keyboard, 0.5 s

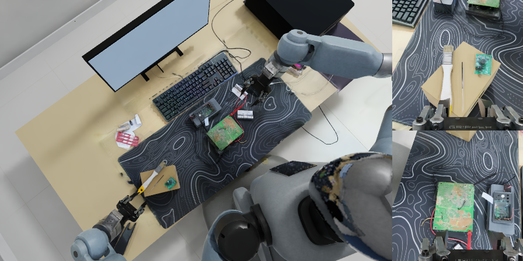R 207 1028 309, -34 88 -33, -69 0 73, 58. L -212 1079 -76, 35 84 42, 77 0 -64, 42. Camera 1277, 0 98 18, 100 0 0

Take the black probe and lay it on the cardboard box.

L> a3 r11 s2 z8
